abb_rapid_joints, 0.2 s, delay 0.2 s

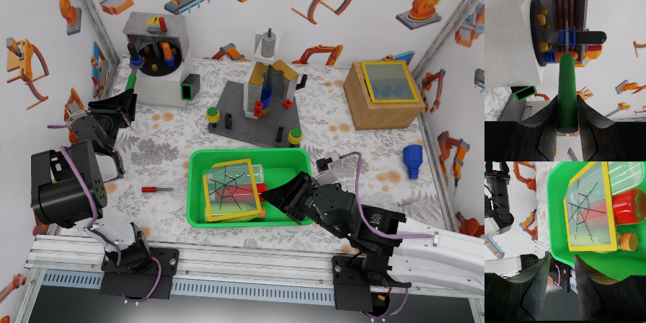R joints 69 48 27 -4 20 80, 139 -25 179, 63 66 -41, -2 -51 -86, 29. L joints 24 92 27 68 23 -91, 414 374 200, 100 0 4, -4 0 100, 20. Camera -131 35 850, 47 1 -88, 5 -100 1
T_ROB_R: MoveAbsJ [69.4,47.9,26.9,-4.2,20.2,80.0], vmax, fine, tool0;
T_ROB_R: g_MoveTo 29.2;
T_ROB_L: MoveAbsJ [23.6,91.8,27.3,68.4,22.8,-91.2], vmax, fine, tool0;
T_ROB_L: g_MoveTo 20.1;

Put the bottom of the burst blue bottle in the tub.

T_ROB_R: MoveAbsJ [65.6,59.5,35.5,-4.8,30.6,67.8], vmax, fine, tool0;
T_ROB_R: g_MoveTo 30.1;
T_ROB_L: g_MoveTo 3.6;
